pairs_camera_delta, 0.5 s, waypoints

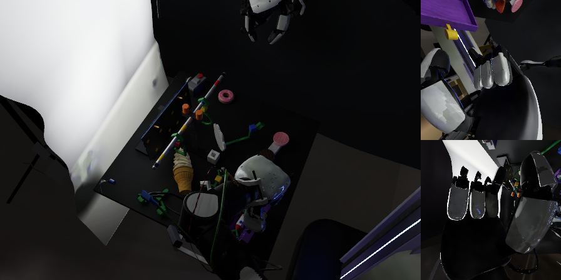R 145 -282 930, -12 91 39, 98 17 -10, 30, tips 36 99 71, 38 44 76, 22 74 7, 37 72 -7, 50 71 -23. L 118 152 711, 41 71 58, 57 -69 44, 38, tips 24 -102 79, 24 -39 81, 19 -76 9, 34 -74 0, 49 -77 -18. Camera 832, 0 -54 -84

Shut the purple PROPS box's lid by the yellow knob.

R: position x=+0 y=+0 z=+0 grip=+5 thumb thumb_x=+0 thumb_y=+0 thumb_z=+0 | L: position x=+0 y=+19 z=+35 rotation rx=+0.2 ry=-0.1 rz=-0.2 grip=-2 thumb thumb_x=+0 thumb_y=+1 thumb_z=+0 index index_x=+0 index_y=+0 index_z=+0
